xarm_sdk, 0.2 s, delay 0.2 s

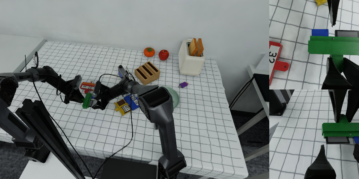R 258 104 78, -16 76 -63, 99 14 -9, 54. L 269 192 71, -1 -56 -83, -98 -14 11, 20. Camera -158 -172 766, 61 9 -78, 16 -99 1
right.set_servo_cartesian([258.2, 104.4, 78.2, -172.1, -50.3, 91.8])
right.set_gripper_position(463)
left.set_servo_cartesian([268.7, 192.4, 71.4, 172.7, -33.2, -78.1])
left.set_gripper_position(169)

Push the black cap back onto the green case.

right.set_servo_cartesian([256.2, 69.9, 88.9, -170.5, -47.1, 82.4])
right.set_gripper_position(269)
left.set_gripper_position(0)
